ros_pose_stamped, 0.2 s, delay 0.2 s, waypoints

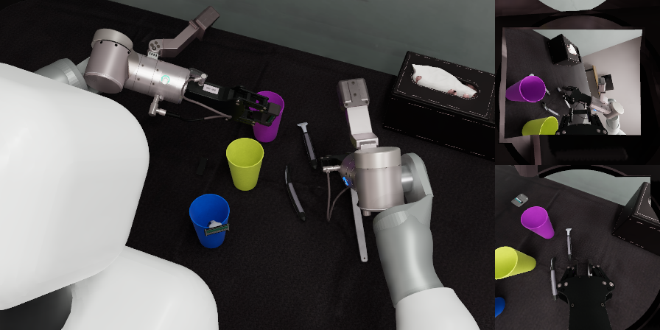R 568 -109 53, 61 33 -72, 47 -88 0, 26. L 523 8 166, 25 -92 -30, -19 -35 92, 38. Camera -115 -229 938, 55 24 -80, 39 -92 0
right_pose: {position: {x: 0.5681, y: -0.1093, z: 0.0534}, orientation: {x: -0.901, y: -0.226, z: -0.360, w: 0.091}}
right_gripper: {position: 0.0263}
left_pose: {position: {x: 0.5230, y: 0.0079, z: 0.1660}, orientation: {x: 0.806, y: -0.006, z: 0.161, w: 0.569}}
left_gripper: {position: 0.0377}

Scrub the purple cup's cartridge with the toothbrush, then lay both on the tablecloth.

right_pose: {position: {x: 0.5512, y: -0.1319, z: 0.0490}, orientation: {x: -0.894, y: -0.217, z: -0.381, w: 0.091}}
right_gripper: {position: 0.0268}
left_pose: {position: {x: 0.5214, y: 0.0047, z: 0.1611}, orientation: {x: 0.762, y: 0.095, z: 0.074, w: 0.637}}
left_gripper: {position: 0.0000}
